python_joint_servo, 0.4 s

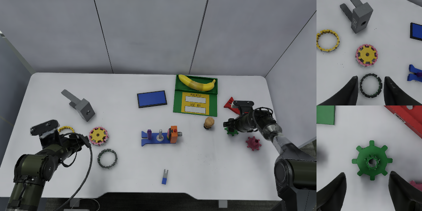R joints 0 109 -64 0 36 -3, 388 -308 62, 24 2 -97, 3 -100 -1, 49. L joints -2 52 -48 0 54 -24, 243 288 257, 57 -3 -82, 30 -93 23, 30. Camera 17 27 952, 46 0 -89, 3 -100 2
right.servo_j([-0.008, 1.900, -1.114, 0.005, 0.625, -0.054])
right.gripper.move(0.049)
left.servo_j([-0.039, 0.915, -0.836, -0.008, 0.940, -0.426])
left.gripper.move(0.030)

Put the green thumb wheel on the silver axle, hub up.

right.servo_j([-0.014, 1.901, -1.113, -0.008, 0.612, -0.040])
right.gripper.move(0.048)
left.servo_j([-0.033, 0.904, -0.848, -0.018, 0.946, -0.417])
left.gripper.move(0.031)
